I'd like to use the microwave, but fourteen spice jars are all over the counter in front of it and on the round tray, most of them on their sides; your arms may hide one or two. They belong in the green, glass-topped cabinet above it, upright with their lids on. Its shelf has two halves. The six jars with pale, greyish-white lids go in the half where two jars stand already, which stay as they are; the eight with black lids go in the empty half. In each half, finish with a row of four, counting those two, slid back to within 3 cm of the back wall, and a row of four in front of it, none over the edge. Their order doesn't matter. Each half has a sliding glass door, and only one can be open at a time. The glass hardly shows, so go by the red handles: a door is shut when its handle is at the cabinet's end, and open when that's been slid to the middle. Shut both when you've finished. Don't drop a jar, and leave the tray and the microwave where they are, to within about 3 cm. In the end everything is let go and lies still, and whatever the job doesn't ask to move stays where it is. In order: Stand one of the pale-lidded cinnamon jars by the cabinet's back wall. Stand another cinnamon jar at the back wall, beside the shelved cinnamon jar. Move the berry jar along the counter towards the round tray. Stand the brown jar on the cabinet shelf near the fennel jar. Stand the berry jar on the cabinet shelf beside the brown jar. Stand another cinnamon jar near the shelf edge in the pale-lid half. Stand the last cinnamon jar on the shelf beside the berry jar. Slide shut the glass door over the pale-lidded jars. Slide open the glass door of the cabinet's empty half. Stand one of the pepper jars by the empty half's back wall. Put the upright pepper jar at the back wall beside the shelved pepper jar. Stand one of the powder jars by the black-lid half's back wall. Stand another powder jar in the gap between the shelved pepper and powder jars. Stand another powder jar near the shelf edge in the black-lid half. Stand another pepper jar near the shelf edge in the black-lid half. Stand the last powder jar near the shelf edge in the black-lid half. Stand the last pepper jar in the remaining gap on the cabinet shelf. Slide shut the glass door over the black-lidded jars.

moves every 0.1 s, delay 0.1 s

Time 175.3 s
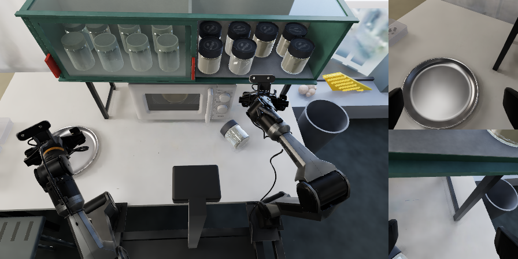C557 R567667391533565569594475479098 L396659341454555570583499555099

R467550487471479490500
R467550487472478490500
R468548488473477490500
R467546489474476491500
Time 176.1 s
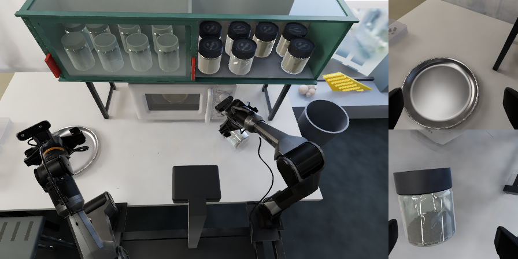C557 R550699381526591533579460546098 L396659341454555570583499555099

R486511498493491500500
R491501501499497501500
R494499502
R495499502
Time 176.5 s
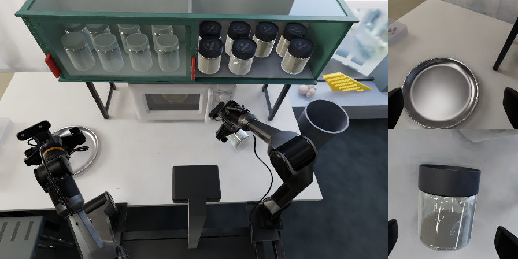C557 R547702380525592529575462554098 L396659341454555570583499555099

R495499502
R495499502
R496499501
R498500500
hold
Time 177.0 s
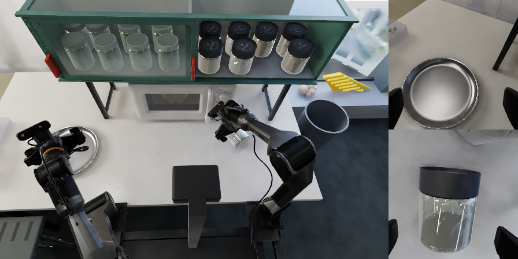C557 R547702380525592529575462555098 L396659341454555570583499555099

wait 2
R503513504
R506526508501500501500
R509536511
R513540514
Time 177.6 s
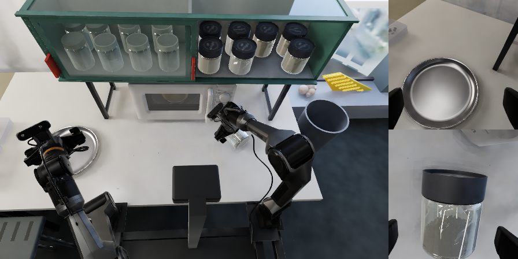C557 R547709381524593529575464555098 L396659341454555570583499555099

R513536514
R511531512501500500500
R509523509
R507516507
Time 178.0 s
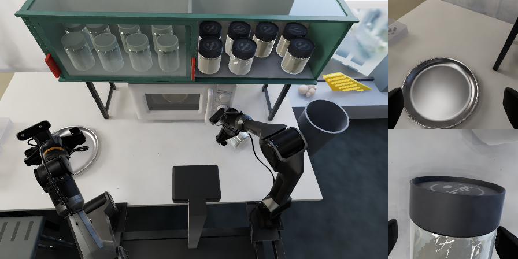C557 R550720385523593529576464555098 L396659341454555570583499555099

R506509505
R505504503
R505502501
R505502500
